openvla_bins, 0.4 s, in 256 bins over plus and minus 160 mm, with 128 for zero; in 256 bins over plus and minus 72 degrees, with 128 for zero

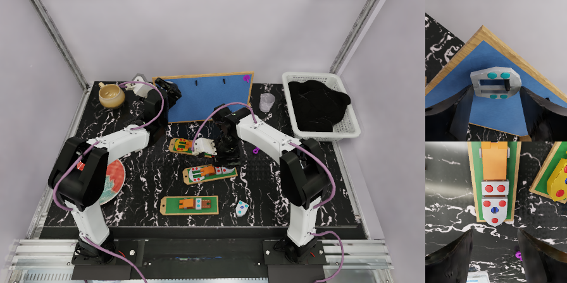R 55 70 913, -27 56 78, -21 -83 52, 54. L -164 -191 914, -11 -76 64, 72 -50 -47, 57. Camera 889, 2 -54 -84

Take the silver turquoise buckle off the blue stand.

128 128 128 128 128 128 163 130 138 119 128 128 128 138
